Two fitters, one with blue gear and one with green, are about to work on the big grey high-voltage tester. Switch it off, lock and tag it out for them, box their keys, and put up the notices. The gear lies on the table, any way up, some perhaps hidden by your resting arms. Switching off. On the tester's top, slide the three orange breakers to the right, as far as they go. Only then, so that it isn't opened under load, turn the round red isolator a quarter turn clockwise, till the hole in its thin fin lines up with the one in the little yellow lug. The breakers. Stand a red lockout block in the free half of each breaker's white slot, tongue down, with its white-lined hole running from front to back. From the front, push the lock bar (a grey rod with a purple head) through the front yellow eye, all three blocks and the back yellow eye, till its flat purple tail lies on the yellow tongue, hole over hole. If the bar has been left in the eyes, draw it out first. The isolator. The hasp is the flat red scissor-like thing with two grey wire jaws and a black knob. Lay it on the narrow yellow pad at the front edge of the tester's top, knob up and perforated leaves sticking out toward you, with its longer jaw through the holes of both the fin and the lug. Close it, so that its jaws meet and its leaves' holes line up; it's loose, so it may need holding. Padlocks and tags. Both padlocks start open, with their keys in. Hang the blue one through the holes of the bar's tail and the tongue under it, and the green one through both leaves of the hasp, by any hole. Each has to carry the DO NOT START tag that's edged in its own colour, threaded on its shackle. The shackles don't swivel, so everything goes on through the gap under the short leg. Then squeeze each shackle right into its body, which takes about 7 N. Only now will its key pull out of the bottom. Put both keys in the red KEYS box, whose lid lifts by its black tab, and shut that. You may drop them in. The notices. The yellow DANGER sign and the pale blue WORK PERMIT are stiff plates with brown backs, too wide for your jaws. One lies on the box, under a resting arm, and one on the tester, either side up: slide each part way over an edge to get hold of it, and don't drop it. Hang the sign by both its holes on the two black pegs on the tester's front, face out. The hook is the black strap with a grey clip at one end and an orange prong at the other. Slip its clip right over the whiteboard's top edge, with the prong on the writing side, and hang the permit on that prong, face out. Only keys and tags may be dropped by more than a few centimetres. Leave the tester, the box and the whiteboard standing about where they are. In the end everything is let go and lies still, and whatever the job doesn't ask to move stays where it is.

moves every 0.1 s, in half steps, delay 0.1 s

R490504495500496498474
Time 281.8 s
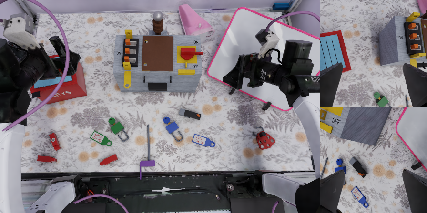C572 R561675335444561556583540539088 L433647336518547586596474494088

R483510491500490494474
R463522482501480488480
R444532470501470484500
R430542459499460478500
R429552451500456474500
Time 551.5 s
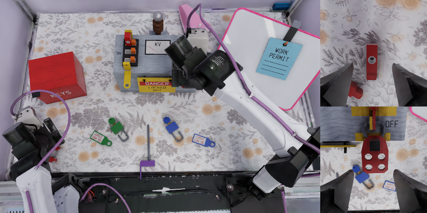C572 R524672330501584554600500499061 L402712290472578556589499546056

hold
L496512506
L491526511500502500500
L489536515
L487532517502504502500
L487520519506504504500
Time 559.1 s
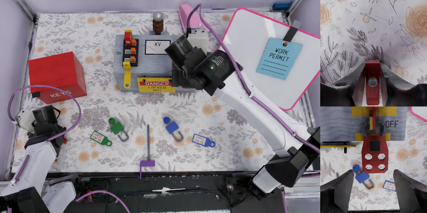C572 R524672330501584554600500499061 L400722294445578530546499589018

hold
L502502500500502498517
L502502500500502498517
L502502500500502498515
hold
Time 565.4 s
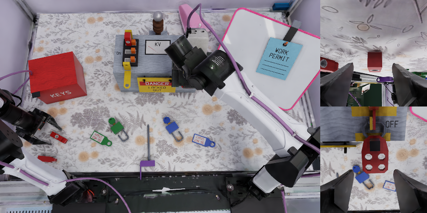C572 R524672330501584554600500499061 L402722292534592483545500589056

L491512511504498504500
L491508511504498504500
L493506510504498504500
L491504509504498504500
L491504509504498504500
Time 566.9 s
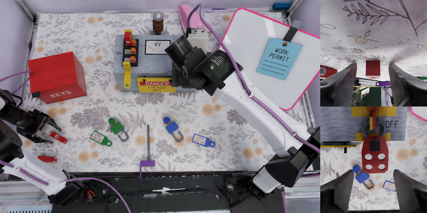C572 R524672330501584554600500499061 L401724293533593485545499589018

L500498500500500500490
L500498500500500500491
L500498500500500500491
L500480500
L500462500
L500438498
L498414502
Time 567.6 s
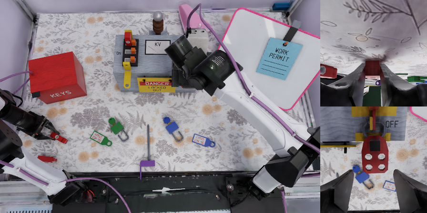C572 R524672330501584554600500499061 L402723292534593483545500589018

L480402505503500514490
L466400502504502526490
L464410506506508536490
L465418512507514543490
L474430532513524545490
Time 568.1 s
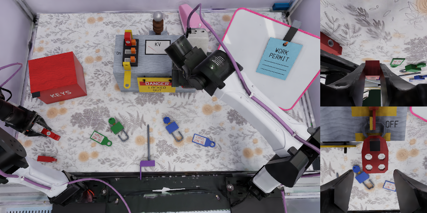C572 R524672330501584554600500499061 L398708294522597488546501589018

L485436549517530543490
L494442562521534541490
L495446572527534542490
L499446582532536540490
L502444588535538540490
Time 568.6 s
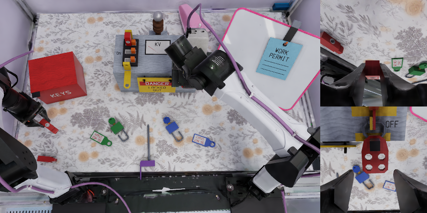C572 R524672330501584554600500499061 L401701301504600494561502579018

L504438594539538541490
L506434599541538541490
L510426601545536541490
L511420607547534541490
L519414609552534539490
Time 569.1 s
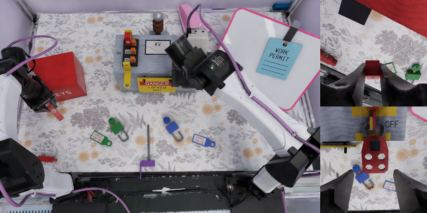C572 R524672330501584554600500499061 L409693315488598515578500562018

L523408612554534538490
L529404614556532536490
L535398614556530534490
L539400609556528530490
L542402603554526528490
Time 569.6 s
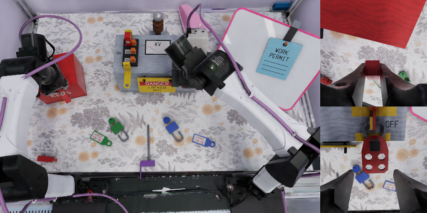C572 R524672330501584554600500499061 L420684330481590539590499544018

L534408592551522523490
L538406589551520521490
L542404591551518521490
L550400589553520519490
L559396588555518520490
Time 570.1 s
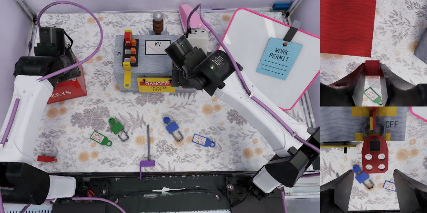C572 R524672330501584554600500499061 L429678339483582554595499532018

L561396584555518518490
L565394582555516516490
L544402569547510511490
L546398565548510509490
L550398561548510509490
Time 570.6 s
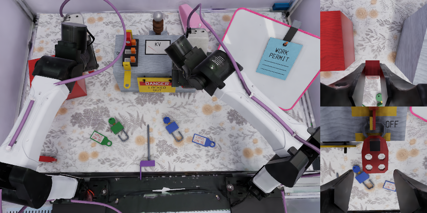C572 R524672330501584554600500499061 L443671347487571569598500519018

L568396562550512509490
L559404556546510507490
L559404554546510505490
L559408552546508503490
L573404551548510503490
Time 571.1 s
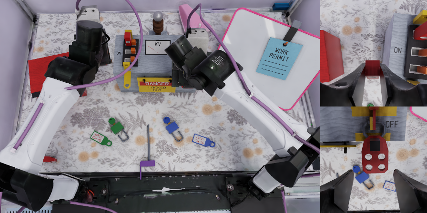C572 R524672330501584554600500499061 L455665352493561579600500509018

L563412546542508501490
L565424548544508501490
L561434550542504499490
L569442549544506499490
L556454540536504500490
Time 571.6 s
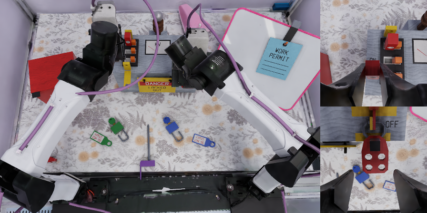C572 R524672330501584554600500499061 L469657355502547588600498499018

L530480534528500502490
L508494533522494501490
L500504528520494501490
L502502526518494501490
L502492526518496501490
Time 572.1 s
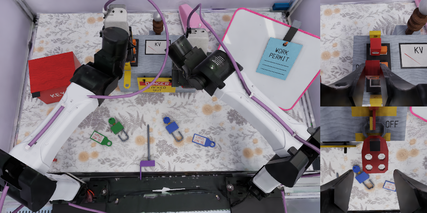C572 R524672330501584554600500499061 L473661357503543590600499497018

L502484526520496499490
L502484524518496499490
L503490522518496501490
L503488522516496501490
L503488522518496501490
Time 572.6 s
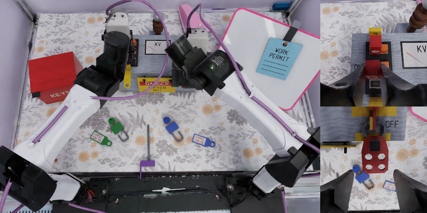C572 R524672330501584554600500499061 L473664357503542590600498497018

L501484522516496501490
L501484520514496501490
L501486516512496503490
L501486516512496503490
L501484516512496503490
L501484516512496503490
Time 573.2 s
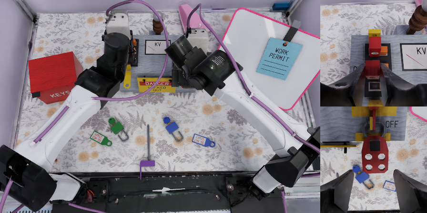C572 R524672330501584554600500499061 L473664358503540591600498497018

L501484516512496501490
L501486512510496501490
L501486508508498499490
L500488506
L500494502
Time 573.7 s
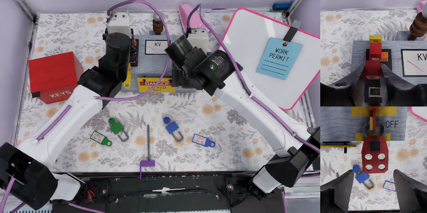C572 R524672330501584554600500499061 L473663360501536593600499499018

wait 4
L500502498
L502504496
L504506496498500502490
L506506496
L508504497
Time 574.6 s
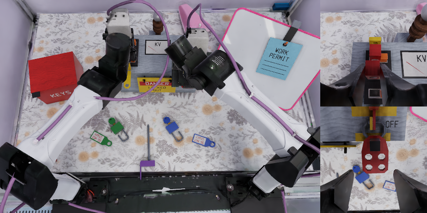C572 R524672330501584554600500499061 L473663360501535593600499499018

L510506495
L506506496
L504506498
L504508498
L504512498
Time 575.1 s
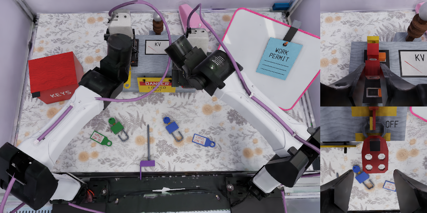C572 R524672330501584554600500499061 L474663359501535594600500499018

L502514498
L502514498
L502510500
L504508500
L504510500
L504512498
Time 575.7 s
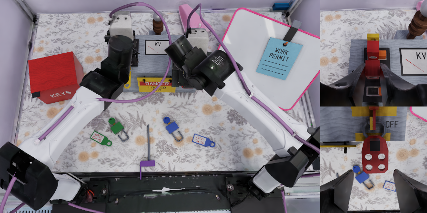C572 R524672330501584554600500499061 L474664359501536593600500499018

L502516498
L502520498
L502524498
L502528498
L502526498
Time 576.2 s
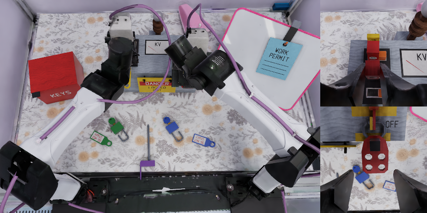C572 R524672330501584554600500499061 L474665359501534594600499500018

L502524498494500502490
L502520496494502504490
L502516496494502502490
L502514496
L502512496
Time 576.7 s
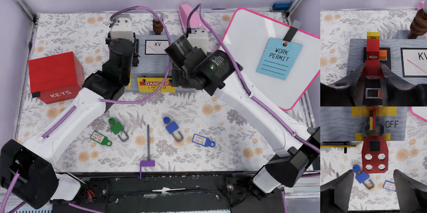C572 R524672330501584554600500499061 L474667360500534594600500500018

L502512496
L502512496
L502512496
L502510496
L500510496
L500508496
L500508496
L500508496
L500508496
L500508496
L500508496
L500508496
L500508496
L500508496
L500508496
L500508496496500502514
L500506498498500502508
L500504498498500502506
L503480510510498495500
L501480510510498495500
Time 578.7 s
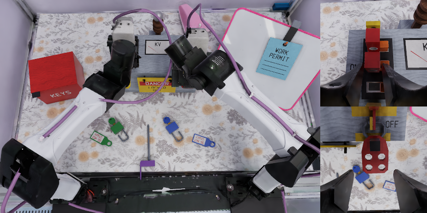C572 R524672330501584554600500499061 L474671358501540592600502498026

L501480512510498495500
L501480510510498495500
L500466500510498495500
L501452486508498497500
L498434472506498496532
L493416457506496496532
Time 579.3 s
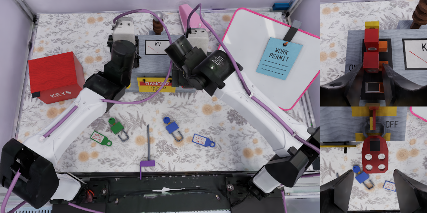C572 R524672330501584554600500499061 L475671357501541591600503497033

L459404459508490493524
L430400469509482491500
L413406480507480490500
L401438486500476494500
L397462487494476496500
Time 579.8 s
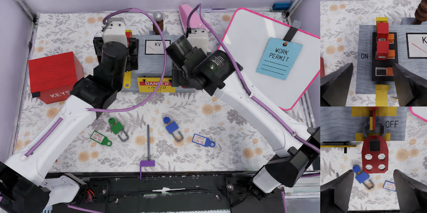C572 R524672330501584554600500499061 L468663351498541591600501501057

L399482485490478495500
L425480487492484495500
L429488485492486495500
L431494482490486493500
L419500481488482493500
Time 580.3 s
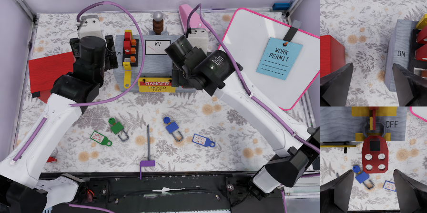C572 R524672330501584554600500499061 L452666349487550585599502514057

L429496481492484494500
L431502476490484495500
L434510472488484493500
L420518465484482493500
L430516469486484495500
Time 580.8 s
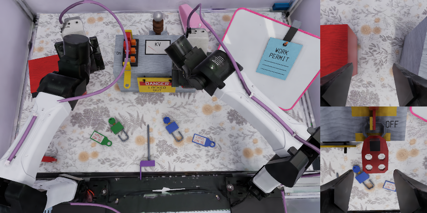C572 R524672330501584554600500499061 L438671347479559578597502525057

L434516462486484493500
L439516458484484493500
L429522451483480491500
L439514458486482493500
L441516452487480491500
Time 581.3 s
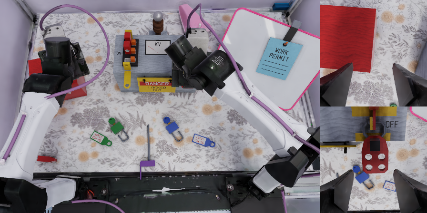C572 R524672330501584554600500499061 L424678341472568567593503536057

L443518446485480489500
L434520438483478487500
L445512446487480489500
L452514441485482489500
L458516437485480487500
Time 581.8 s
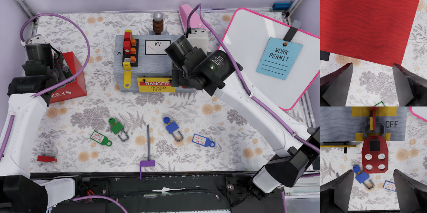C572 R524672330501584554600500499061 L413684333468577556588503547057

L452520431483478487500
L445524420479474485500
L449526419477474482500
L461522425481476483500
L467526420479474481500
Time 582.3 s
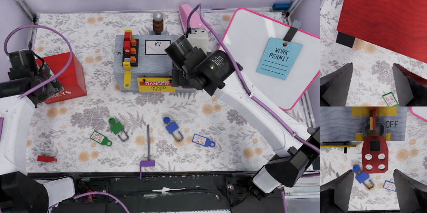C572 R524672330501584554600500499061 L405689323468585542582502557057

L471530416477474479500
L477526422479476479500
L479528417479472477500
L484530413478470475500
L491526425481476477500
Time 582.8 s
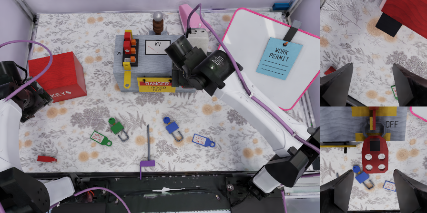C572 R524672330501584554600500499061 L397695308473593525570501571057

L493526419480472475500
L498526414478470471500
L503522428482476475500
L507520422480472473500
L515518419480470469500
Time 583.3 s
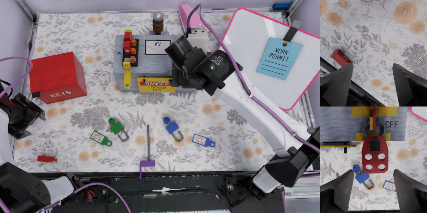C572 R524672330501584554600500499061 L394699297481597513558500582057

L518516411478464463500
L520518401478458461500
L528514408481458459500
L536512414483458459500
L533510424487456459500
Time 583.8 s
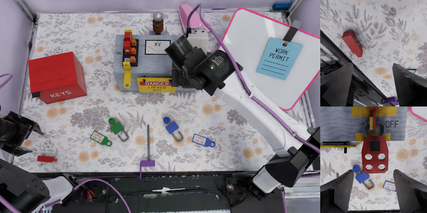C572 R524672330501584554600500499061 L394703281499600501535499594057

L530512432488456461500
L529508452492468469500
L524512465494474476500
L522514475497480482500
L518518477497480484500
